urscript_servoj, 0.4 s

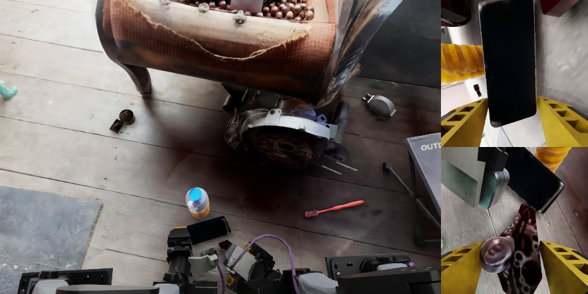R joints 94 115 28 26 19 34, 31 -53 65, 30 48 -83, 83 -56 -3, 75. L joints -94 128 42 -3 -47 -6, 100 99 50, 73 -7 -68, -69 -7 -72, 69. Camera 68 16 867, 36 -4 -93, -5 -100 2
servoj([1.6491, 2.0059, 0.4868, 0.4499, 0.3373, 0.5882]) # right
rq_move(49) # right
servoj([-1.6488, 2.2339, 0.7359, -0.0533, -0.8178, -0.1044]) # left
rq_move(66) # left

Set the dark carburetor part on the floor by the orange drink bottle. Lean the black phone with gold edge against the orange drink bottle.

servoj([1.6330, 2.1218, 0.5303, 0.5935, 0.4144, 0.5505]) # right
rq_move(160) # right
servoj([-1.6289, 2.2516, 0.6792, 0.0634, -0.8896, -0.0814]) # left
rq_move(178) # left
